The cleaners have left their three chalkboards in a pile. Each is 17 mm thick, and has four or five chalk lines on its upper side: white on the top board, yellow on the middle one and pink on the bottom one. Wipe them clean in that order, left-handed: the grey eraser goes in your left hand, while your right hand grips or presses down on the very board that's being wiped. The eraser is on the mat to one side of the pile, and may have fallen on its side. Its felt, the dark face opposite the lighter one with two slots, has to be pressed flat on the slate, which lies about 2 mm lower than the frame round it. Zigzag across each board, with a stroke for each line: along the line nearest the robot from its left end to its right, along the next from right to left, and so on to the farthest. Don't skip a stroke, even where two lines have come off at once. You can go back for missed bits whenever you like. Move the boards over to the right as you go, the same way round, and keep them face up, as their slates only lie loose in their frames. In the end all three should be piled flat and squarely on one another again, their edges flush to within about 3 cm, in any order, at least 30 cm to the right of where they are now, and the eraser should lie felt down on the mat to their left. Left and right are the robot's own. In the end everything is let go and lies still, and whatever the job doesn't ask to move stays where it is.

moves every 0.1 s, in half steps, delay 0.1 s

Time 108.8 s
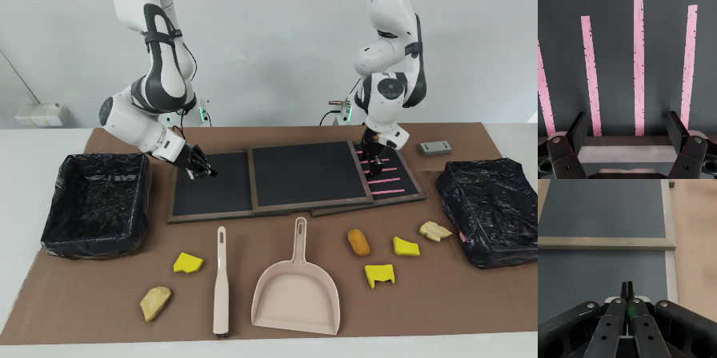C553 R457689397561579508513500401000e408586501 L586718425507600501510500401081e589587523

hold
L500494498
L500494498
L500494498
L500494498
L502496500
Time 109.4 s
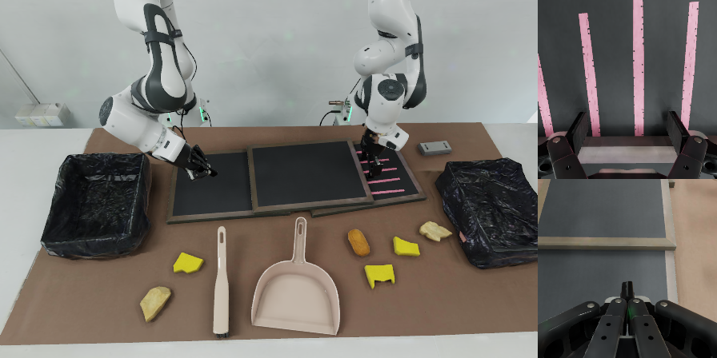C553 R457689397561579508513500401000e408586501 L585719425507600501510500401081e589587522

L502496502
L502498502
L502498502
L497496504500498500500
L493496505502498502500
L487496504
L481496505501498504500
